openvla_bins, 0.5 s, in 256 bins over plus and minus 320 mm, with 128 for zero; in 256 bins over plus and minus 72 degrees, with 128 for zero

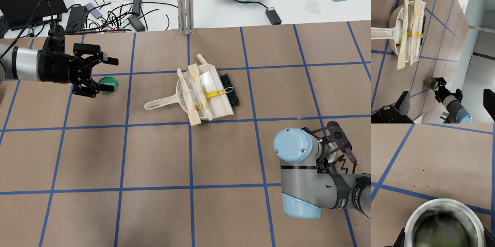R 427 92 762, 63 15 76, 28 87 -40, 85. L -184 -126 638, 92 7 38, 34 -64 -69, 88. Camera 824, -5 -41 -91

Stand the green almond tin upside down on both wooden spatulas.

96 90 135 160 115 125 130 128 128 128 128 128 128 255
